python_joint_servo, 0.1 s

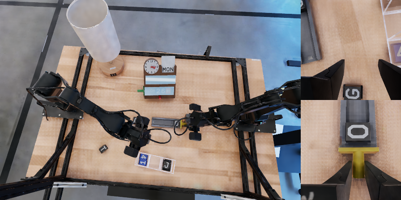R joints 11 91 30 1 6 10, -44 -146 17, 0 50 -86, 100 -1 0, 14. L joints -22 105 66 -24 -6 -6, -145 63 73, -7 -44 -90, -97 26 -5, 44. Camera -241 29 905, 34 2 -94, 7 -100 0
right.servo_j([0.195, 1.592, 0.532, 0.016, 0.099, 0.176])
right.gripper.move(0.014)
left.servo_j([-0.376, 1.838, 1.148, -0.422, -0.102, -0.096])
left.gripper.move(0.044)

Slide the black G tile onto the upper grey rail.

right.gripper.move(0.000)
left.servo_j([-0.311, 1.794, 1.030, -0.521, -0.010, -0.032])
left.gripper.move(0.046)
